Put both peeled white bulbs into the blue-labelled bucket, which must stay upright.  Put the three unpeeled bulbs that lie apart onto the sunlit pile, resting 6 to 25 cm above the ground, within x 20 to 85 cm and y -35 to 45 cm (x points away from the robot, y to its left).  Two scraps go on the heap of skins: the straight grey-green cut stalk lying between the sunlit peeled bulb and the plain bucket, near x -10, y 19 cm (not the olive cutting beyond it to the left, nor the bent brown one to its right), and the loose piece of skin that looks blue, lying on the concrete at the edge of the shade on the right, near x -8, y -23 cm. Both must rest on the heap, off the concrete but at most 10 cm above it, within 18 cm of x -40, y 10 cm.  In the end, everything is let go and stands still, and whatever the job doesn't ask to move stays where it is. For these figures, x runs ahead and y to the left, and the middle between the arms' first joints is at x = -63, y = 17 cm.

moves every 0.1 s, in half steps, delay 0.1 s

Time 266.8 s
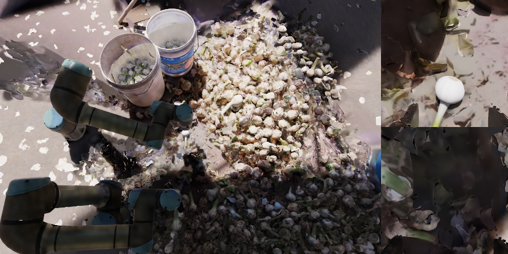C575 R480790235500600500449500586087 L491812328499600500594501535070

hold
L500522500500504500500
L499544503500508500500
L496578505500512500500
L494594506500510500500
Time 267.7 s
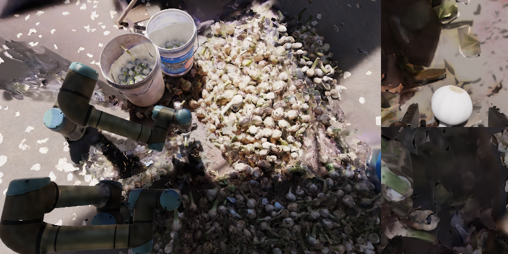C575 R480790235500600500449500586087 L491830329500600500596500529070

L498528504
L497522502
L497514502499500503460
L497508502499500503460
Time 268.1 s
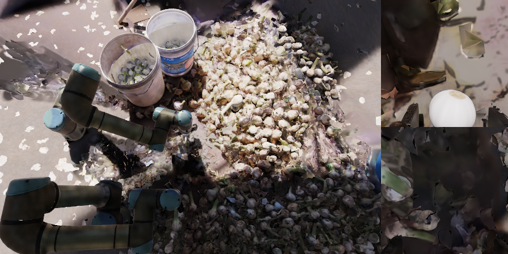C575 R480790235500600500449500586087 L491834329500600500596500529069

L497506502501500502460
L501500502500500500460
L501500502500500500460
L500502500500500500460
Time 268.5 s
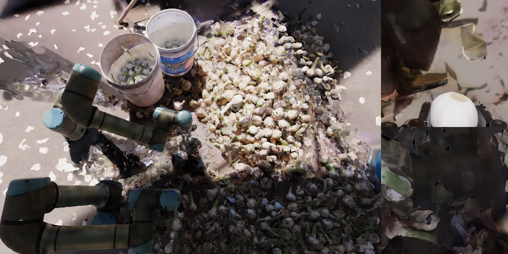C575 R480790235500600500449500586087 L491835329499600500596501529046

L501502502500500500460
hold
hold
hold
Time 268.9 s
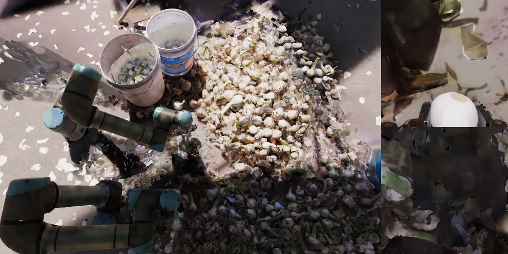C575 R480790235500600500449500586087 L491835329499600500596501529046

L500464500
L500430500
L499380510499494498490
L500356521500490496490
L496350553499472491490
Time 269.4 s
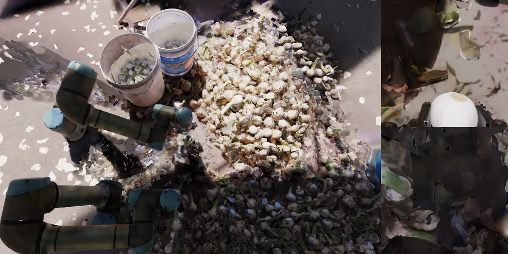C575 R480790235500600500449500586087 L491819331499600500595501532046

L494360577500460488490
L489372601499446487490
L489376604499444487490
L489378608498442485490
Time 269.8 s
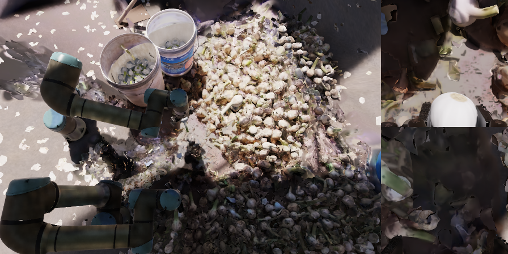C575 R480790235500600500449500586087 L489795346506600500581495558046

L490378610498442485490
L488380611498442485490
L488378611499442487490
L487380609499442487490
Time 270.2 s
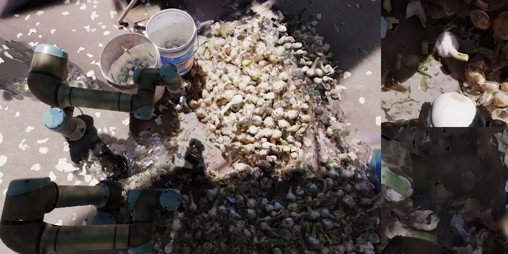C575 R480790235500600500449500586087 L487776364514599503558490581046

L487378609498442485490
L486384615498444485490
L486388619499446487490
L483406630500454488490
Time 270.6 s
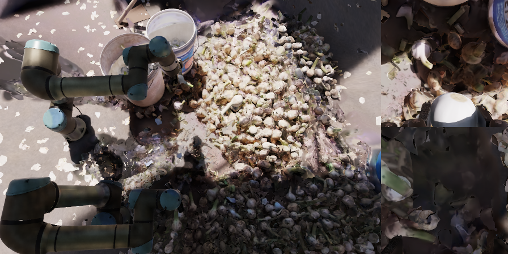C575 R480790235500600500449500586087 L485756384520598508524487596046

L483422637499462491490
L480452648499474494490
L479464651500480496490
L477486655501490497490
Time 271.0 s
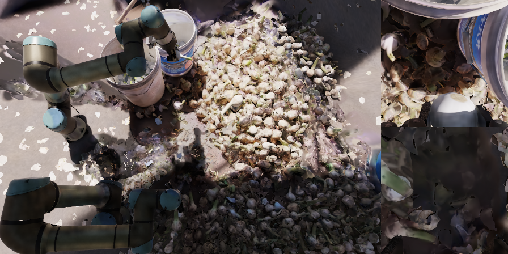C575 R480790235500600500449500586087 L482742410523596512501487599046

L477494655
L476504657
L475502656
L479502635
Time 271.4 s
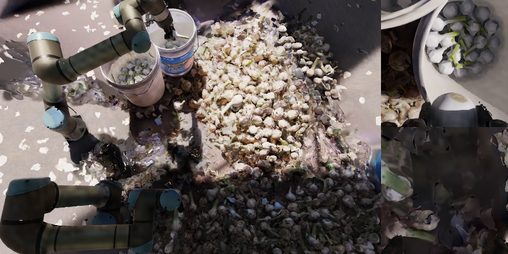C575 R480790235500600500449500586087 L478741438524596514498487599046

L483502614
L491502563
L496502528
hold
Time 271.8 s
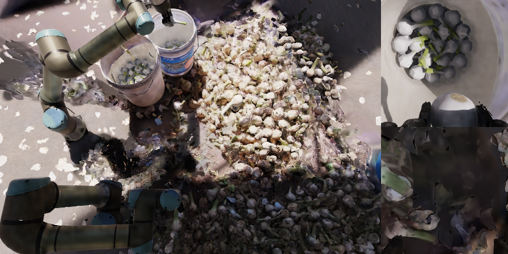C575 R480790235500600500449500586087 L475742457524596514498487599046

hold
L498530504497500506490
L496562509493500511490
L494608517488500519490
L491626521487500521490
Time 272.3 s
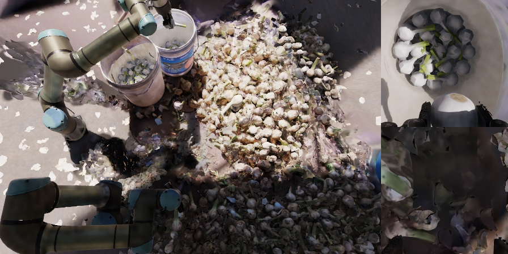C575 R480790235500600500449500586087 L474749458519598511499489599046

L483636519488500528490
L479628515491500528490
L471616510497500530490
L466610506498500529490
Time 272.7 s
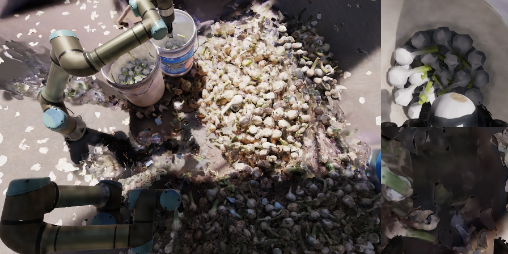C575 R480790235500600500449500586087 L471775461501600504500496600046

L458608499502500531490
L458610495502498531490
L459600494504498530490
L463592496502498527490
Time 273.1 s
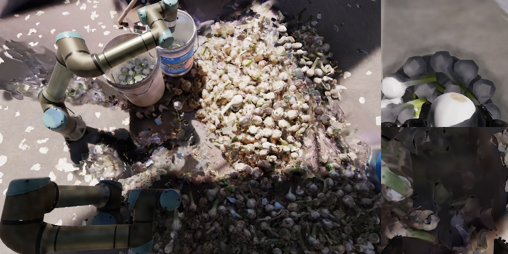C575 R480790235500600500449500586087 L464791461484599505500495600046

L473568497500500521490
L480550498501500513490
L488530495500500507490
L491522496
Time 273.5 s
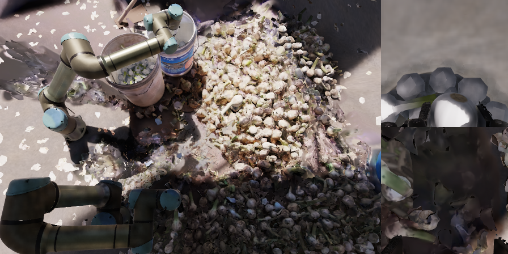C575 R480790235500600500449500586087 L460803461473596505500494600046

L496510498500500500518
L497508499500500500518
L497500499500500500518
L497498499500500500512
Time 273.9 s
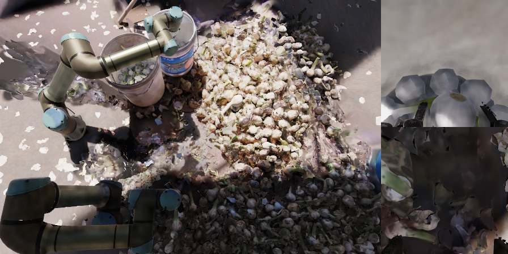C575 R480790235500600500449500586087 L459805460472596505500495600064

hold
hold
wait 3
L510468501500500496500
L520436502499500491500
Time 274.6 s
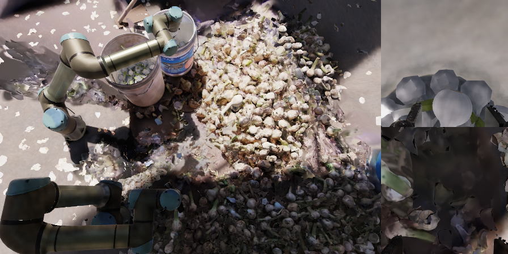C575 R480790235500600500449500586087 L459805460472596505500495600064

L541388504498502473500
L556364505497502460500
L562346503498502453500
L558344501499500454500
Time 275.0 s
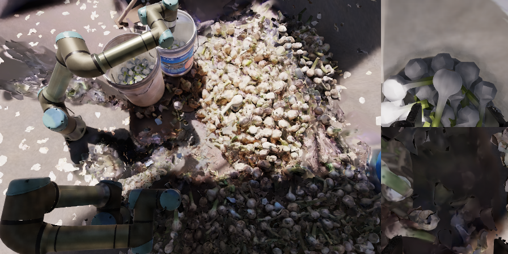C575 R480790235500600500449500586087 L468782461493600504500496600064

L540342493505500460500
L527338487509500464500
L517348458516494472524
L522364430516490477524
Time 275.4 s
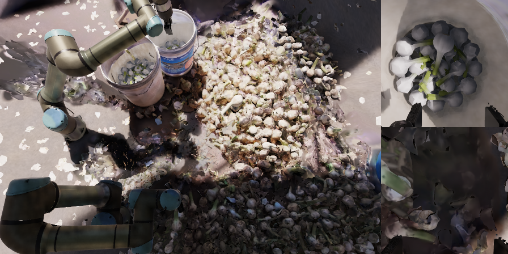C575 R480790235500600500449500586087 L473757459513599508499493600064

L527412387514478487522
L534454364509472495508
L538494346504464500500
L535502345504464500500
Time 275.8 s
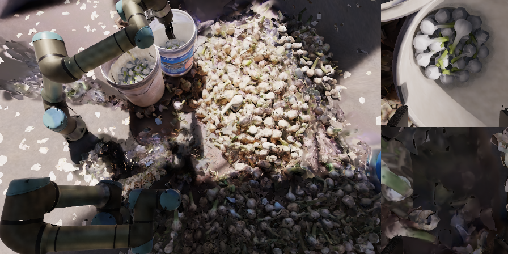C575 R480790235500600500449500586087 L478742439519597518484485598087

L530526348505462501500
L525544351505464501500
L518572360505464501500
L515584366504464500500
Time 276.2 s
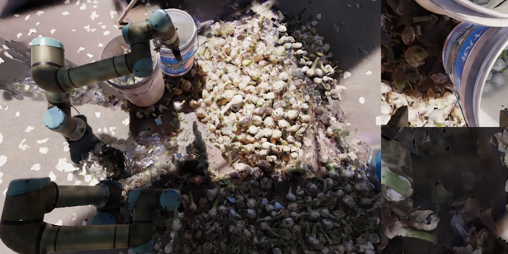C575 R480790235500600500449500586087 L483748412514596525462482591087

L510596374505464501500
L509600377505464501500
L506608383505464501500
L505616389507464500500
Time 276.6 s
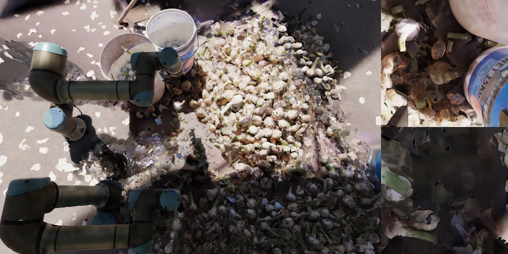C575 R480790235500600500449500586087 L485765389507595530442479579087

L498632404505464501500
L492638414505464501500
L484648433505464501500
L482652441505466501500
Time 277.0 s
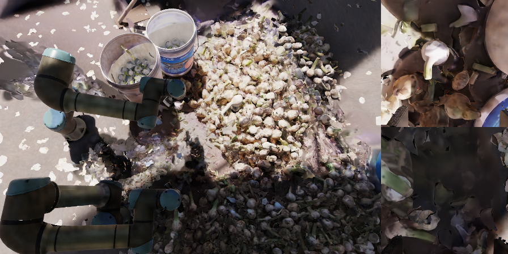C575 R480790235500600500449500586087 L484788372499594534426476563087

L482632457505472501500
L486608464504476502500
L491560480503486501500
L497528490501494502500
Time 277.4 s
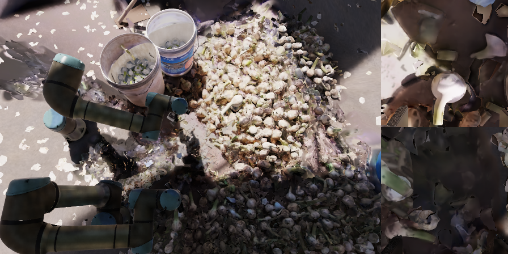C575 R480790235500600500449500586087 L481809364492593536416474548087

L499506498
hold
L503502498
L503502498
